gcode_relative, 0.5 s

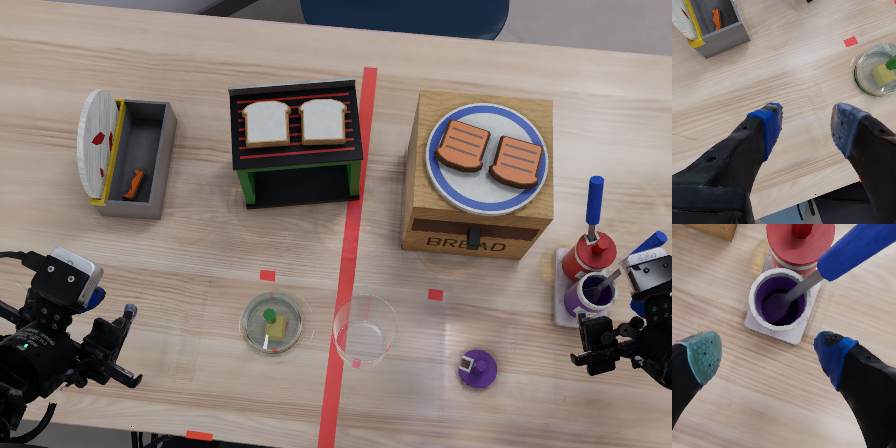R 278 -296 98, 52 21 -83, 38 -93 0, 58. L 201 237 179, 65 -24 -73, -35 -94 0, 31. Camera 54 -10 899, 34 4 -94, 12 -99 0

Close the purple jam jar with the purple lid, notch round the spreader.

T1 G91 G1 X-27.0 Y39.3 Z12.9 A-2.0 B2.2 C19.1 S39.0
T2 G91 G1 X0.0 Y0.0 Z0.0 A0.0 B0.0 C0.0 S31.9
